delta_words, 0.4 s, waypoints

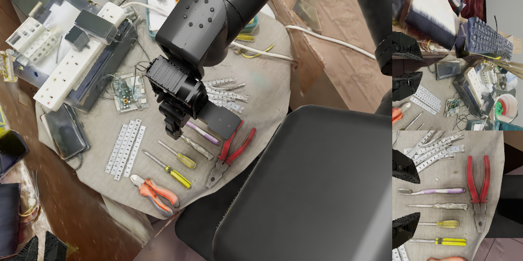R -23 669 159, 5 100 -4, -58 0 -81, 55. L -289 537 -99, -31 64 70, 91 0 41, 22. Camera 779, 0 98 20, 100 0 0

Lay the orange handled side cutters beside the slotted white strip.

R right 48 up 15 away 93 tipaway 2 cw 1 tipleft 2 open 1 L right 0 close 1
